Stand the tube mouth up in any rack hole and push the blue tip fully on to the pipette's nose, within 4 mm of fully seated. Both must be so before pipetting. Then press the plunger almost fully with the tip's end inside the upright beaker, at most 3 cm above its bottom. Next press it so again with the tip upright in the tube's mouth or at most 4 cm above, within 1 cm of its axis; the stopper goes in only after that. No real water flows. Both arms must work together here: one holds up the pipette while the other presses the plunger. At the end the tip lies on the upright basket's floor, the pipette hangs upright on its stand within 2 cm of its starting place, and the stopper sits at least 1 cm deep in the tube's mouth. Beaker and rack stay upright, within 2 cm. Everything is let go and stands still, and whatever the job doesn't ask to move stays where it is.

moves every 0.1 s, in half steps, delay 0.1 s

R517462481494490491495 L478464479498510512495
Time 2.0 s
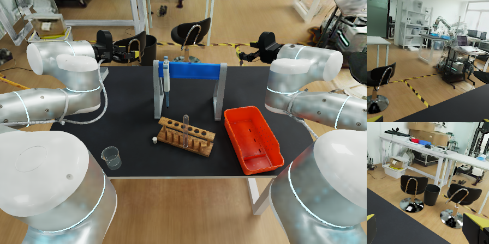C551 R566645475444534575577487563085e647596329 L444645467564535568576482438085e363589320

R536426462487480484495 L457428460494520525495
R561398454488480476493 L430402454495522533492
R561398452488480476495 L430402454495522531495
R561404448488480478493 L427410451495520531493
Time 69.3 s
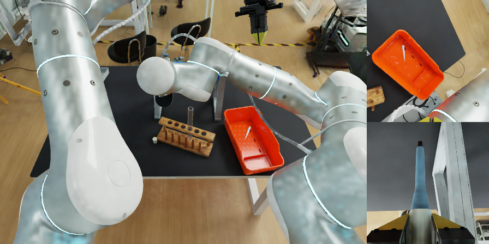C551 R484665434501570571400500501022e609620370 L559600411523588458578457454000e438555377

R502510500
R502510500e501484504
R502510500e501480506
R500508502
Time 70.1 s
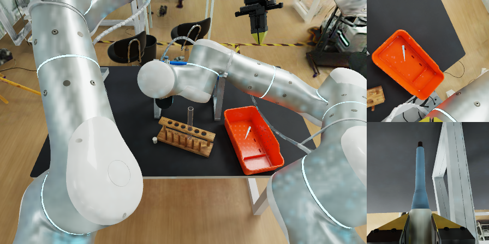C551 R484667434501570572400500501022e609618370 L559600411523588458578457454000e438555377

hold
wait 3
R500502500500500500516 L500500500500500500540
R500500500500500502516 L500500500500500500540
R500500500500500502513 L500500500500500500532
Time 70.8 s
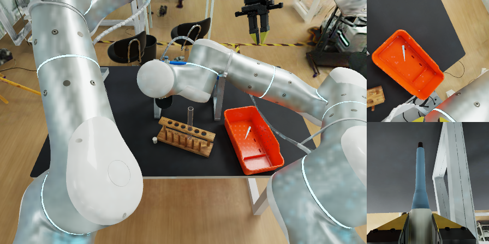C551 R484667434501570571400500501035e609618370 L559600411523588458578457454030e438555377

L500500500500500500512
hold
hold
hold
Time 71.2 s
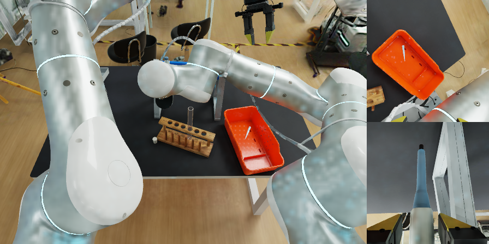C551 R484667434501570571400500501036e609618370 L559600411523588458578457454041e438555377

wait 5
R499484480
R500468462
R494456450
R494454450
R483448434486506502500
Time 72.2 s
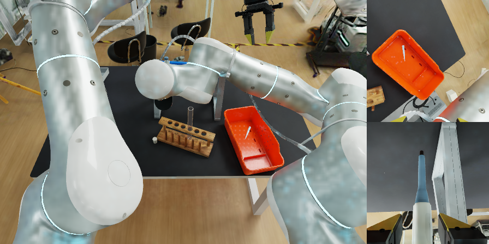C551 R484661426501570571400500502036e607618371 L559600411523588458578457454041e438555377

R471438418472512504500
R451418419469512507500
R451418423469514507500
R467446461483508505500
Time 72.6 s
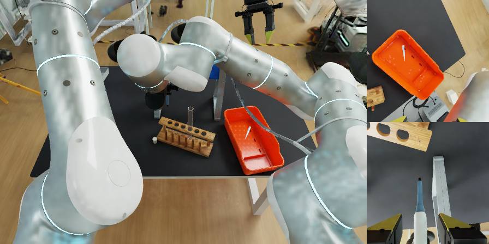C551 R479651408507585552401500513036e599617376 L559600411523588458578457454041e438555377

R481472495
hold
hold
hold
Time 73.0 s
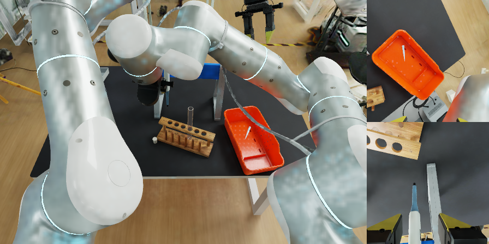C551 R477647407506586551401499513036e594615379 L559600411523588458578457454041e438555377

hold
R499508496498502500500e498502500
R496528490494510503500e492512499
R491560481489520506500e486524500
R487588472485528504500e478532500
R486608464482532503500e472538500
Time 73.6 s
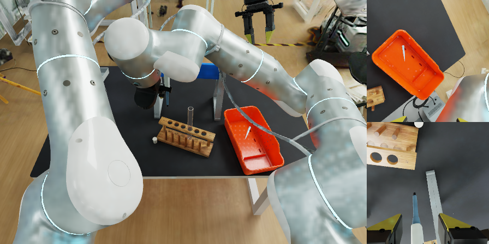C551 R475656404508589545404494528036e591619379 L559600411523588458578457454041e438555377

R485620458482536501500e467540499
R489626455484538499500e465540499
R491622457487536496500e465536499
R496610460491534495500e467530499
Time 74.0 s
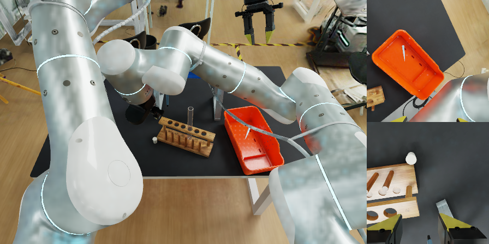C551 R471677396516594532416496554036e584626379 L559600411523588458578457454041e438555377

R497594466495528495500e469524499
R500572476497520494500e476518500
R502546486497512494500e484510501
R501522494497506496500e492504501
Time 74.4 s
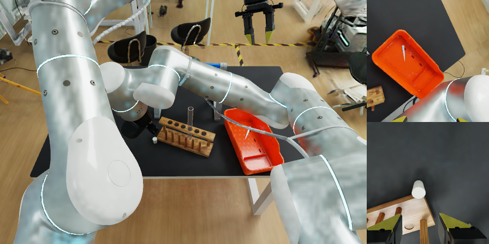C551 R471691391523594526426499567036e580630379 L559600411523588458578457454041e438555377

R500506498
hold
hold
hold
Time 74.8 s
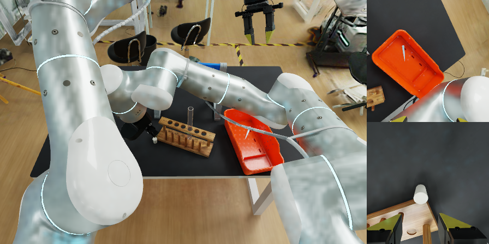C551 R471691391524594525427500568036e579631379 L559600411523588458578457454041e438555377

R503526504e507508495
R508574511e516524487
R514592512e520528483
R520564501e514518488
R512524498
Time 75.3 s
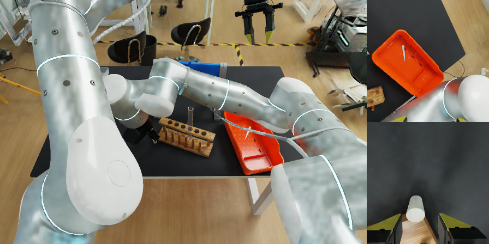C551 R472704393524594525427500568036e581634377 L559600411523588458578457454041e438555377

hold
hold
hold
R500500502502498500474
R500500502502498500474
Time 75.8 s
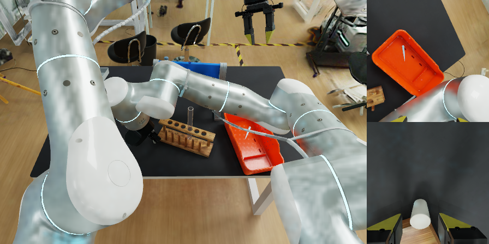C551 R472704393524594526427500568026e581634377 L559600411523588458578457454041e438555377

R500500498500500500485
hold
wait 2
R500460500
R500420500
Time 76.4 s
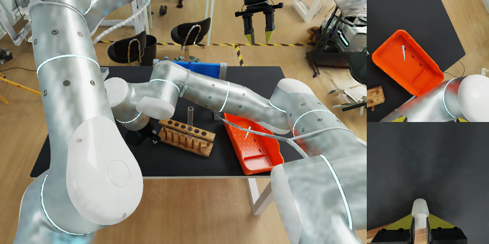C551 R473703392525594525427502568013e581633377 L559600411523588458578457454041e438555377

R490430504
R489466506
hold
hold
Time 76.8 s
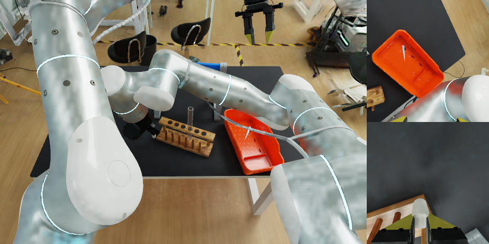C551 R472693393523594526427500568013e580631378 L559600411523588458578457454041e438555377

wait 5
R500492498500498500500e502504498
R501466494498492502500e507512493
R503430491497486507500e512522486
R509396494498482511500e519530481
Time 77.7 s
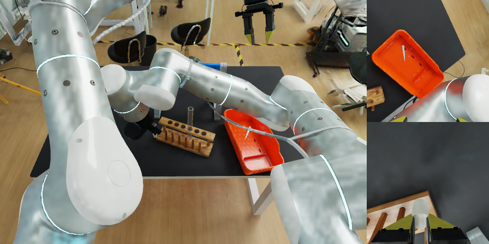C551 R474688392523594525423502563013e582634377 L559600411523588458578457454041e438555377

R524374500498480512500e523538476
R544362507500482514500e526542472
R565364514504486514500e529542469
R582374517506490511500e529540467
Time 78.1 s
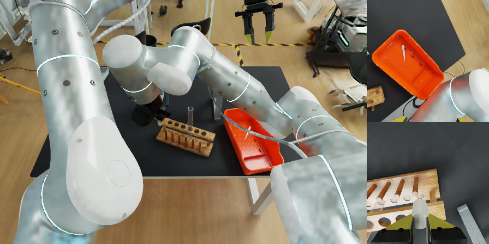C551 R483664392515595527414499551013e586640372 L559600411523588458578457454041e438555377

R592392518506494509500e529538467
R588414516508498509500e528532469
R575438512507500507500e523524476
R550462506e514516484
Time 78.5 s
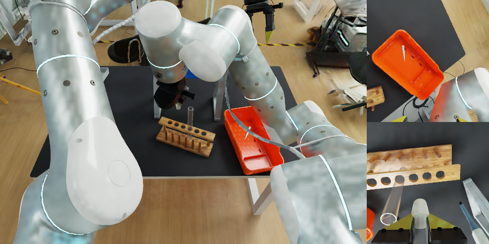C551 R501648395511595530411495546013e591646367 L559600411523588458578457454041e438555377

R521482505e505506493
R507494503
R502500502
hold
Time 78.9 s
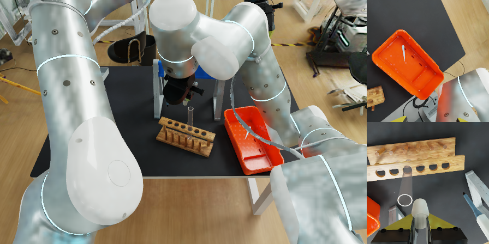C551 R503646395510595531412494547013e593648365 L559600411523588458578457454041e438555377

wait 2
R510508500e507508491
R529520502e522526470
R535524501502500498500e525530466
R522516499e515518477
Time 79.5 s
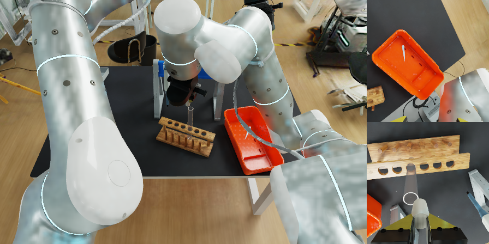C551 R508648396511594532412494546013e595650363 L559600411523588458578457454041e438555377

R506506497
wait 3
R500502500500500498500
R500506500501500494500
R500508500501500492500
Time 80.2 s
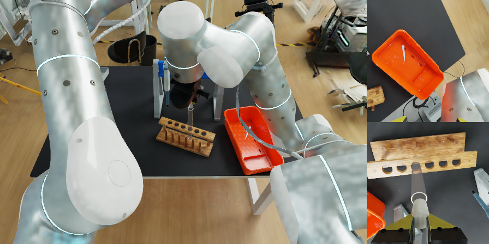C551 R508649396512594532412495547013e596651361 L559600411523588458578457454041e438555377

R500506498501500494500
R498506498
R500508500
R500510500
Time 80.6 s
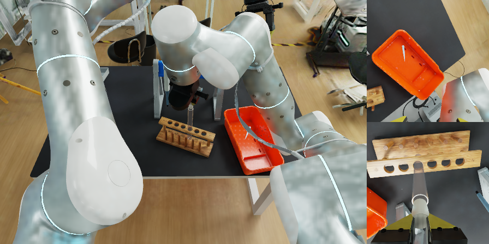C551 R508651396515593533412497547013e596650362 L559600411523588458578457454041e438555377

R500510500
R500510498
R500510498
R500512498
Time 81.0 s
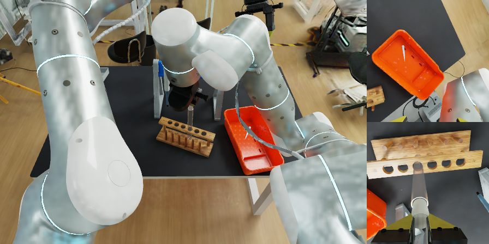C551 R508652396515593533412498547013e597650361 L559600411523588458578457454041e438555377

R500510500
R502510500
R500510498
R500510498
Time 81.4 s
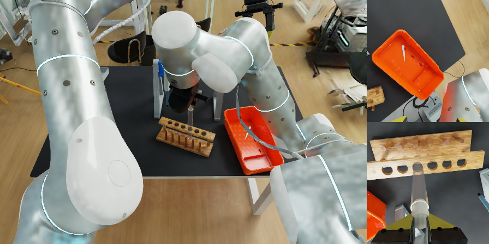C551 R508654396515593533412498547013e597651360 L559600411523588458578457454041e438555377

R500508498
R502504500
hold
hold
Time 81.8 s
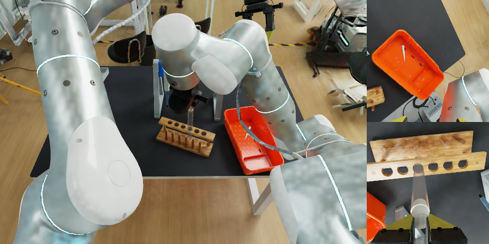C551 R508655396515593533412498547013e598652360 L559600411523588458578457454041e438555377

hold
R500500500500500500530
R500500500500500500530
R500500500500500500518
hold
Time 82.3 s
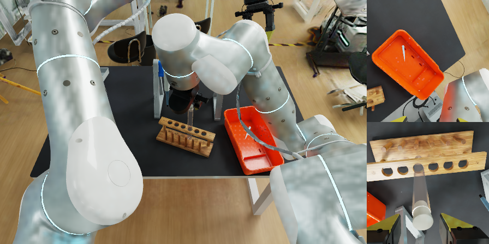C551 R508655396515593533412498547042e598651360 L559600411523588458578457454041e438555377

hold
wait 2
R497466494
R494432491
R485404494
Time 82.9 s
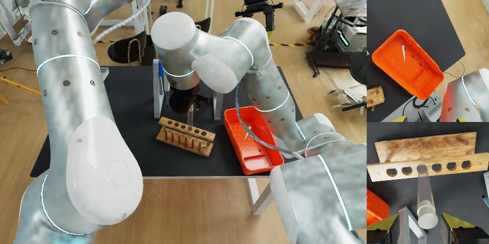C551 R509650394516593532412499547042e595649363 L559600411523588458578457454041e438555377

R485402496
R490436500
R492472503
R498496500
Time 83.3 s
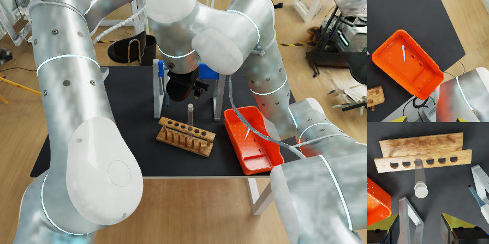C551 R507638393515593533412498547042e589642370 L559600411523588458578457454041e438555377

hold
hold
hold
hold
